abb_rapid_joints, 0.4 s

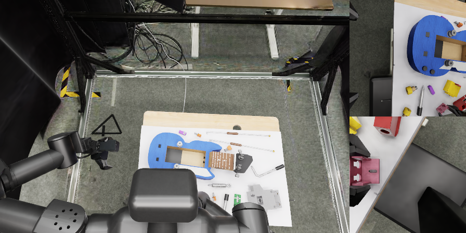R joints 13 -24 50 -106 110 -63 64, 49 -69 32, -1 0 -100, -49 87 1, 48. L joints -64 77 -105 -117 22 20 -36, 300 260 191, 0 -42 -91, -100 0 0, 107. Camera 59 -16 1364, 36 -1 -93, 3 -100 2
T_ROB_R: MoveAbsJ [12.7,-24.4,50.3,-106.3,110.1,-63.4,63.6], vmax, fine, tool0;
T_ROB_R: g_MoveTo 47.6;
T_ROB_L: MoveAbsJ [-64.3,77.2,-104.5,-116.8,22.4,20.1,-36.0], vmax, fine, tool0;
T_ROB_L: g_MoveTo 106.6;

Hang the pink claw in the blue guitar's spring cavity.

T_ROB_R: MoveAbsJ [16.1,-24.4,43.8,-111.7,101.5,-63.3,72.6], vmax, fine, tool0;
T_ROB_R: g_MoveTo 3.8;
